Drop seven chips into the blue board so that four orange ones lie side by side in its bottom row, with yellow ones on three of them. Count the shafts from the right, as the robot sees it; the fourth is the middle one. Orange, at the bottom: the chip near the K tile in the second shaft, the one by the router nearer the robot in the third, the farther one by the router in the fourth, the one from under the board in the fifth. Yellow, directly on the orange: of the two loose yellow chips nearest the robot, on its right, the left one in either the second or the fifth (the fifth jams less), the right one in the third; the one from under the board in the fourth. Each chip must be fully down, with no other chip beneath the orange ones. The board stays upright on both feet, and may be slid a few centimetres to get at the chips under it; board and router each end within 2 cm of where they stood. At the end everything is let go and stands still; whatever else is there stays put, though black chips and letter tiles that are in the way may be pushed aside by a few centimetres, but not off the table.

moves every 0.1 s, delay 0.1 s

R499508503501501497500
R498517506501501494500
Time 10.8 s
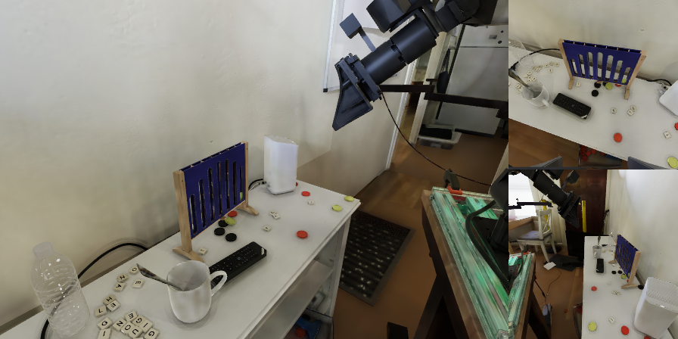C524 R542535386430566527537502593074

R497531511499503490500
R496544515497504486500
R498543514497503486500
R500544516497504486500
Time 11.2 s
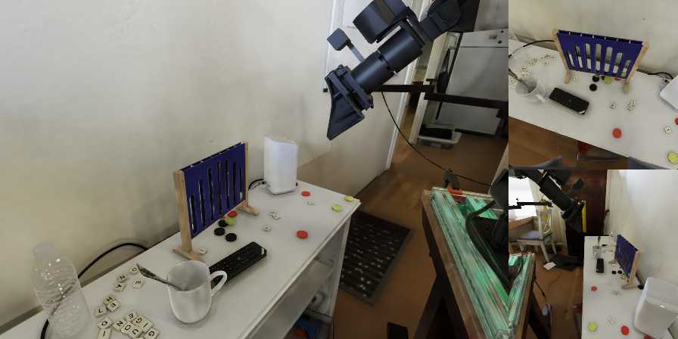C524 R540542388435571526538501592074

R500545517496504486500
R500550518495504485500
R500552519495505485500
R499549518495504486500
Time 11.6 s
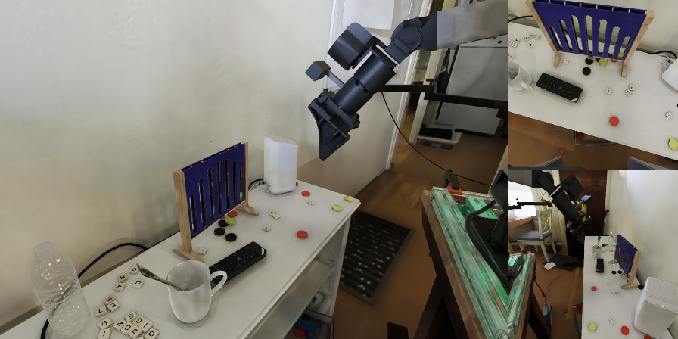C524 R539555392447581524542501591074

R498548518495504486500
R498547519495504486500
R498546519494504486500
R499546518494504486500
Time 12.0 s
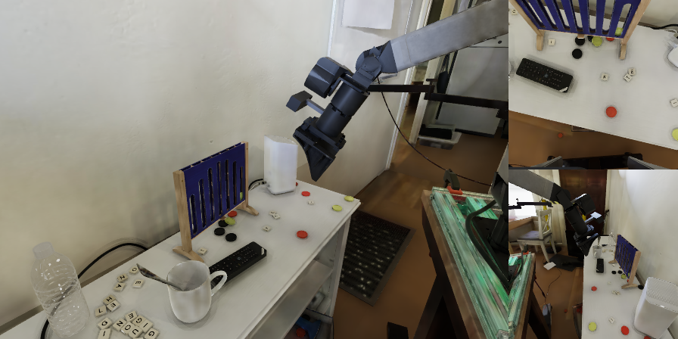C524 R538569397459589520546501589074

R501547517494504486500
R503549516493504485500
R504549515493504485500
R503549516493504485500
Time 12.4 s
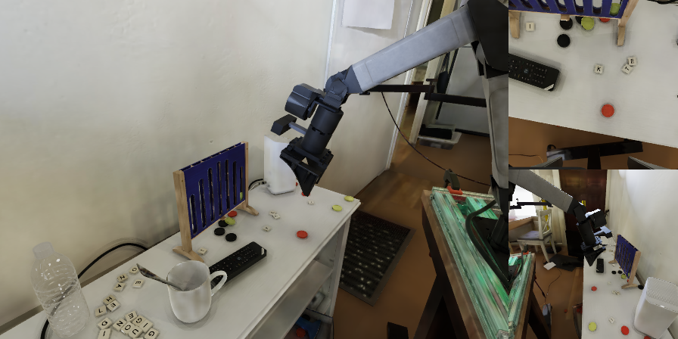C524 R536581401470594516549500587074

R504549515492504485500
R504548515493505486500
R506536510495504489500
R506532508495503490500
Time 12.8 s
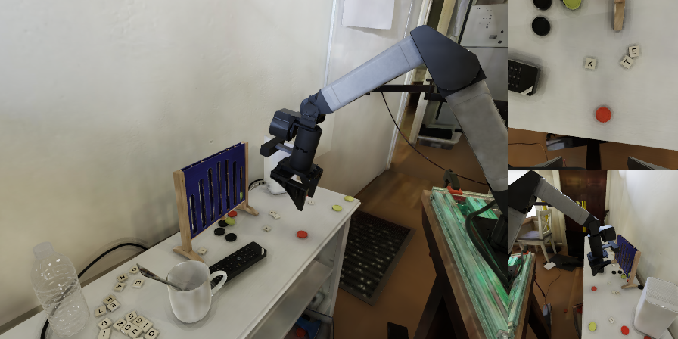C524 R534596407484598510552500585074

R505529508495503491500
R505531509495503491500
R509530506495504491500
R510524502496503492500
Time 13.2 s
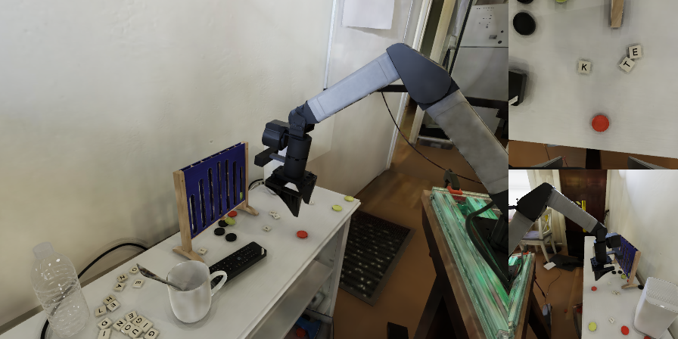C524 R533603410490599506554500584074

R509520502496502493500
R508519502496502494500
R508520503497502494500
R510522502496503493500
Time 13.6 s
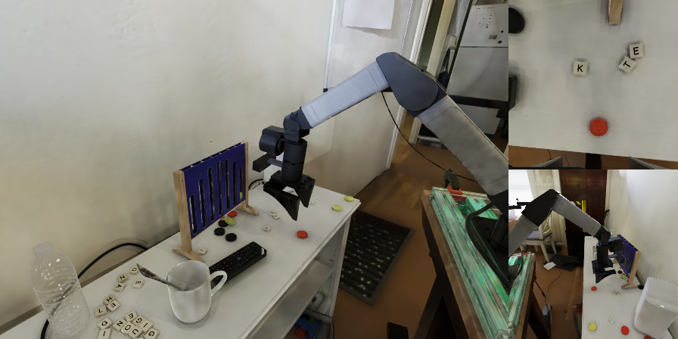C524 R533606411493600505555500584074

R511521500496502493500
R510520501496502493500
R510519501496502494500
R509517501497502495500
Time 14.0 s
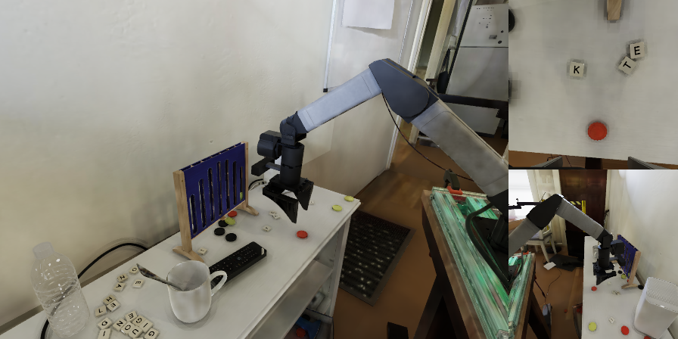C524 R532609412496600503555500583074

R511515499497502495500
R511514498497502495500
R510513498497502495500
R510513498497502495500
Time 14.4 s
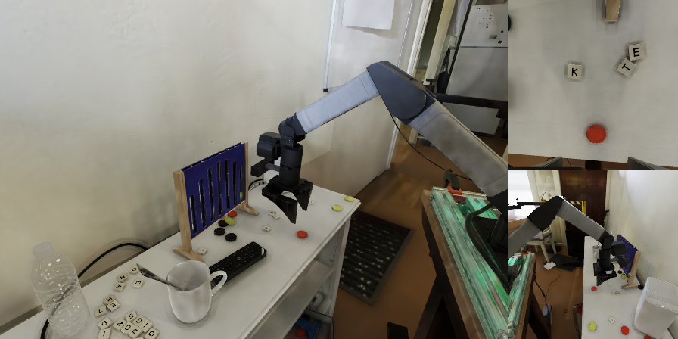C524 R532609412496600503555500583074

R511514498497502495500
R510512498498501496500
R507507498
R504502498
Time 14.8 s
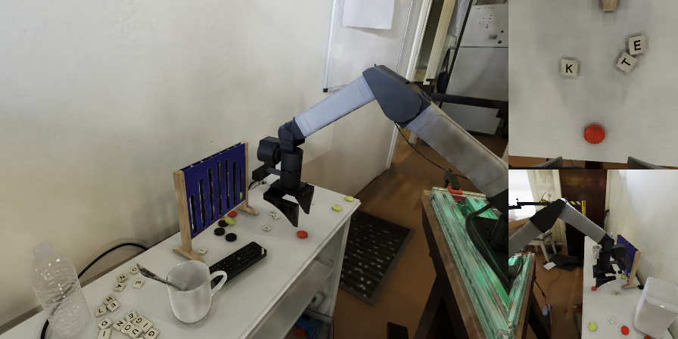C524 R534612412499600501556500583074

R503502498
R503501498
R503501498
R503502498
R503501498
R501500499
hold
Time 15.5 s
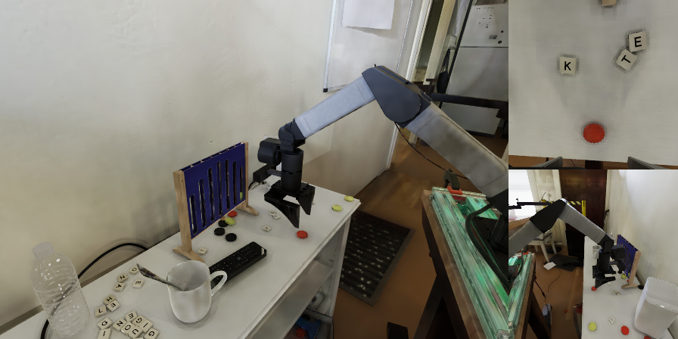C524 R535613412500600500557500582074

hold
hold
R499509500500501500471
R499517499499501501471
R500517498499501500486
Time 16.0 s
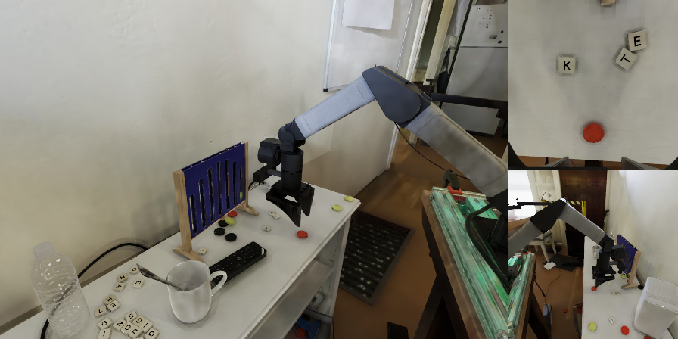C524 R535613412500600501557499582049

R501520498499500500507
R499520499
R498518500
R499517499
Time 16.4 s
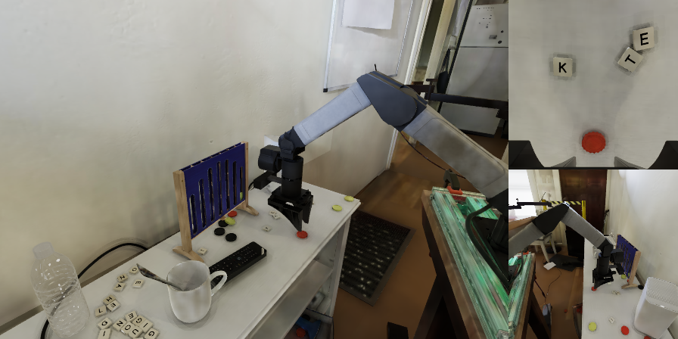C524 R535618412501600500557499582043

R499515499
R498513500
R499510500
R498510500
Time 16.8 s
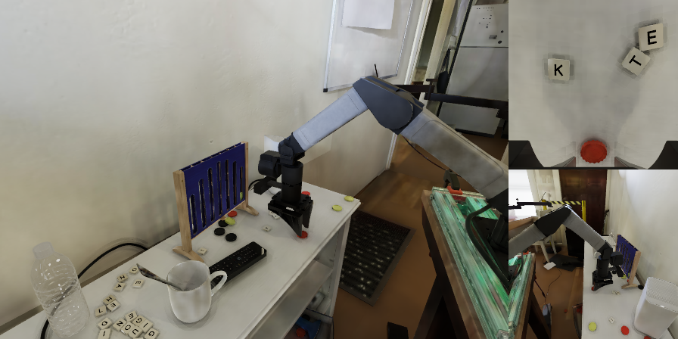C524 R536622411501600500557499582044

R498511500
R498511500
R499511500
R498508500
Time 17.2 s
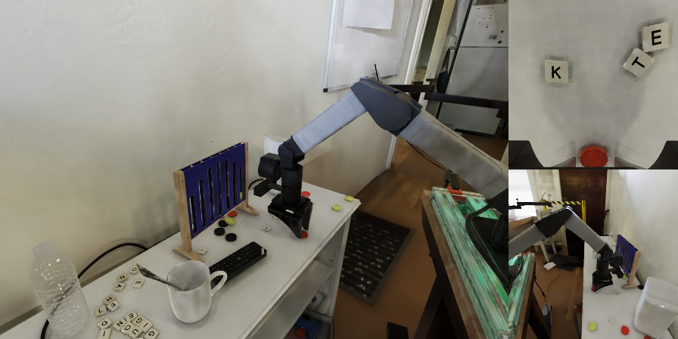C524 R536624412501600500557499582044

R498506500
R498505500
R498505500
R498504500
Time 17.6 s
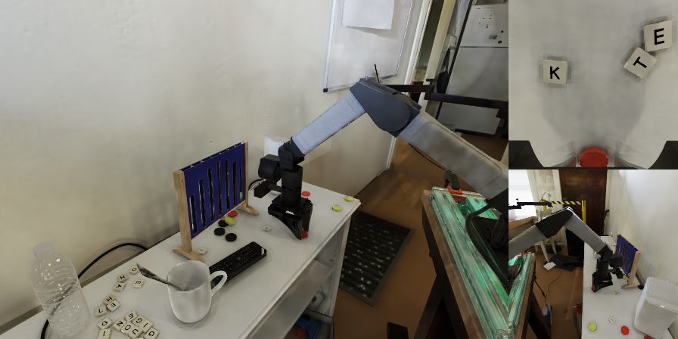C524 R536625412501600500557499582044

R499504500
R500503499
R500503499
R500503499499500500478
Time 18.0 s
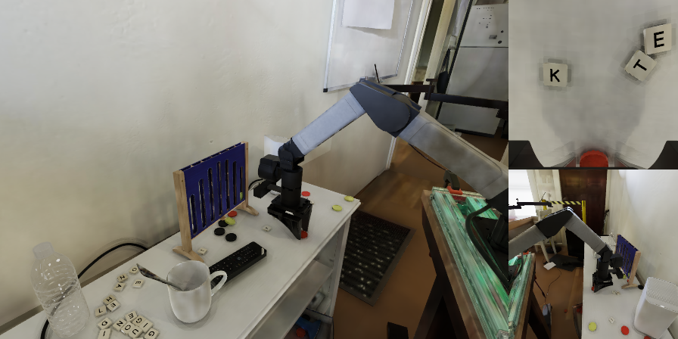C524 R535625412501600500557499582044

R500503499499500500478
R500503500500500500490
R500503501500500500495
R500503500500500500495
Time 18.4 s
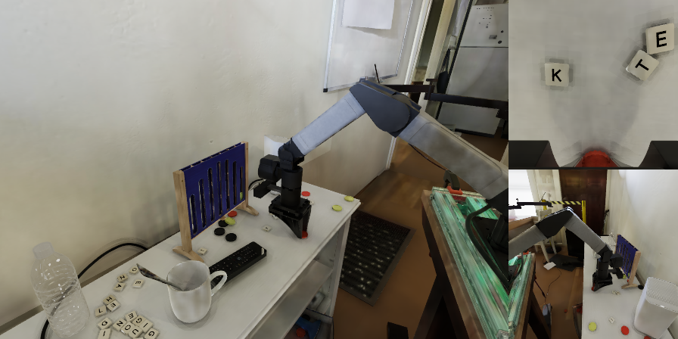C524 R535625411500600500557500582029

R500503500500500500495
R498498502501500501505
R495493504502500502500
R491483507503500504500
R486473510504500506500
R481459513507500510500
R475445517509500513500
R474432516511500516500
R477427514512500517500
R481432510513500519500
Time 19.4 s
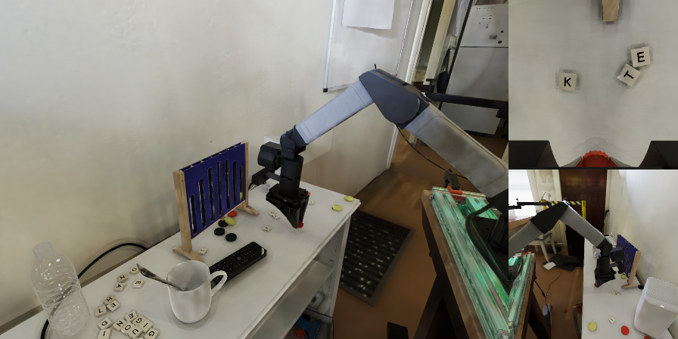C524 R532618414494600504557500582029

R482439508514500520500
R484447506515500520500
R486450505514500520500
R486452504514500520500
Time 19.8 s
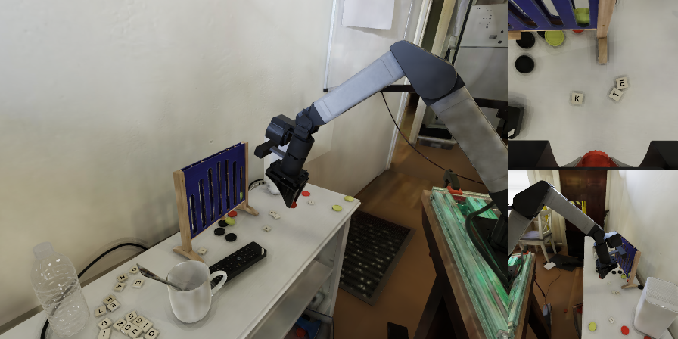C524 R526601418471594520557501582029

R485452503514499520500
R485451502514499520500
R485451501514499520500
R485451501514499520500
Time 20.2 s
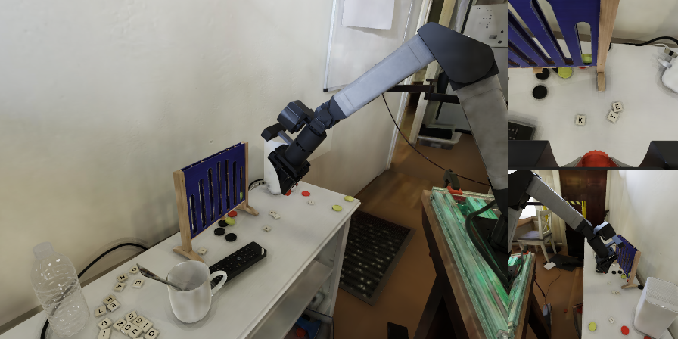C524 R523593420454583531557501582029

R486452500514499520500
R487453500514499520500
R487454500514499520500
R487454500514499520500
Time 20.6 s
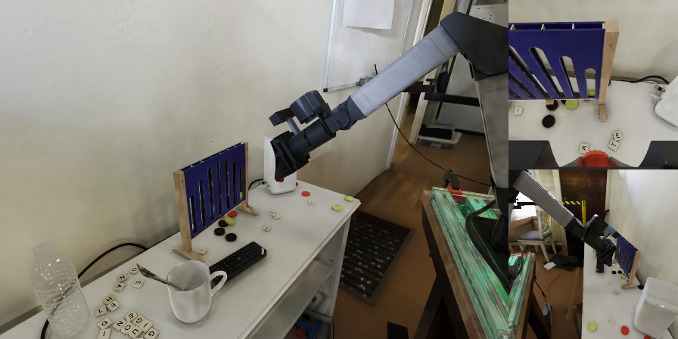C524 R518583422437565543557501582029

R487455500514499519500
R485456500514499519500
R482457501514499519500
R478460502514499519500
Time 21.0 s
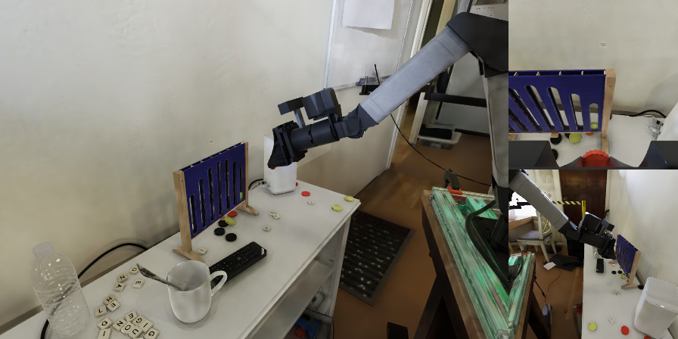C524 R511572424424539551556502583029

R474464504514499518500
R476479503511500513500
R480495502507500507500
R482493503506500506500
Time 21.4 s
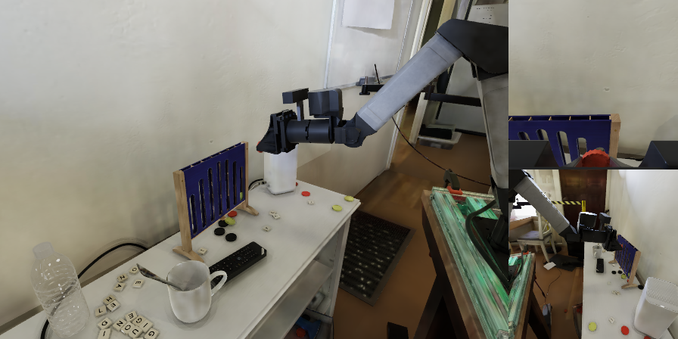C524 R504563426418515555556502583029

R483483504506500507500
R482477504506500507500
R482477503506499507500
R483480502506499506500
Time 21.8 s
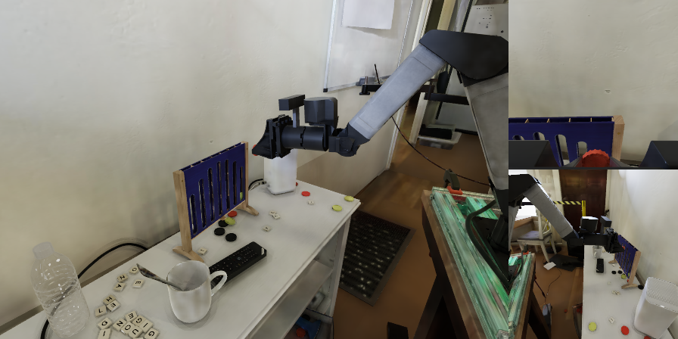C524 R501564427418510556556502583029

R484482501506499505500
R487483500505499504500
R487482500505499505500
R486481501505500505500
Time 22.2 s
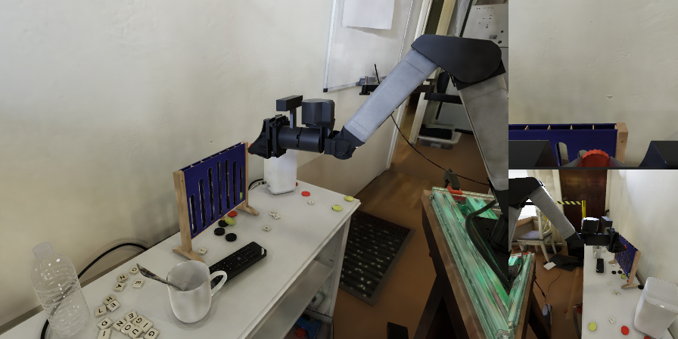C524 R499564428417507556556501583029

R487482501504500504500
R490483500503500503500
R491483499503499503500
R492483499503499503500
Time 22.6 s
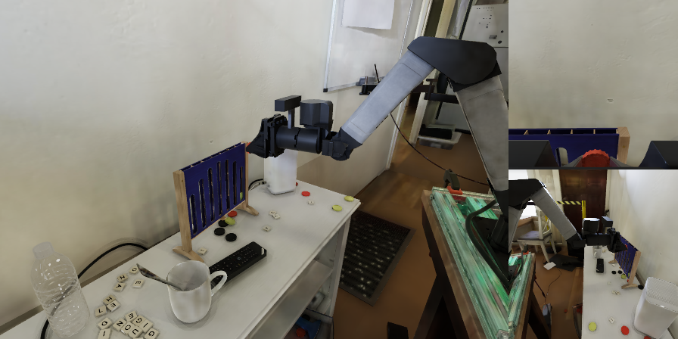C524 R497563428417505556556501583029

R492483499503499503500
R492483499503499503500
R493486499503499503500
R496491498
R498495499
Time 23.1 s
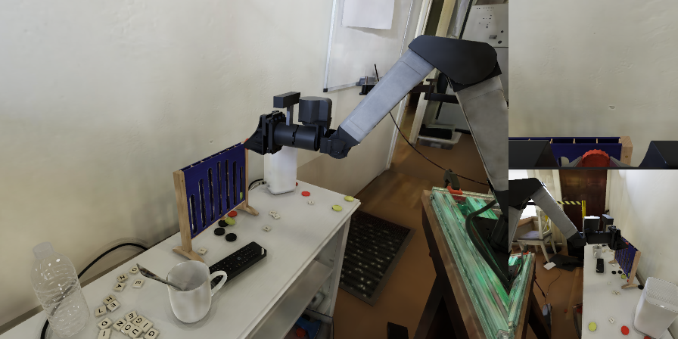C524 R496560429417502555556501583029

R499497500
R499497500
R500498500
hold
